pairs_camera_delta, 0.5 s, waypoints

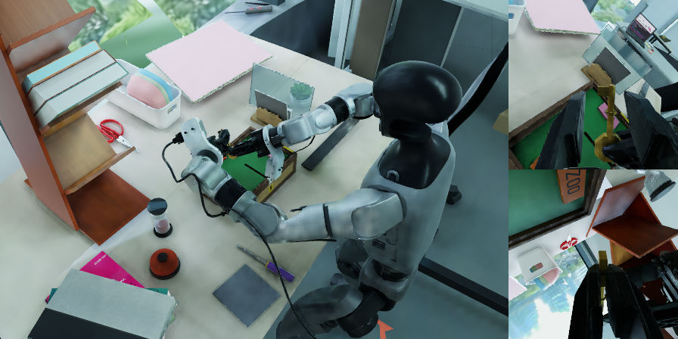R -48 -43 1156, -86 27 42, -35 27 -89, 6. L -80 -83 1146, 20 -55 81, 83 -35 -44, 32. Camera 1012, 0 -65 -76

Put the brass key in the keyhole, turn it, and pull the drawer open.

R: position x=+7 y=+3 z=+1 rotation rx=+0.4 ry=+1.1 rz=-1.5 grip=-6 | L: position x=+9 y=+46 z=-29 rotation rx=-0.1 ry=-5.8 rz=+2.0 grip=+1
